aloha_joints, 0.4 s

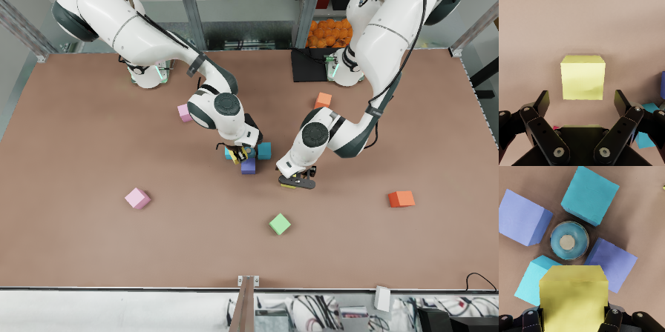R joints 20 39 29 -93 -22 126 -62, 486 -41 109, -1 0 -100, 87 49 -1, 58. L joints -17 34 -15 -102 13 134 -27, 569 194 84, 1 0 -100, -21 -98 0, 88. Camera 830 28 935, -33 -2 -94, 0 100 -2
[-0.303, 0.591, -0.270, -1.779, 0.228, 2.344, -0.475, 1.00, 0.353, 0.673, 0.512, -1.625, -0.386, 2.203, -1.079, 0.65]

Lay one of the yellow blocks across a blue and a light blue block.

[-0.297, 0.587, -0.274, -1.782, 0.223, 2.339, -0.472, 1.00, 0.353, 0.667, 0.508, -1.636, -0.390, 2.208, -1.077, 0.20]
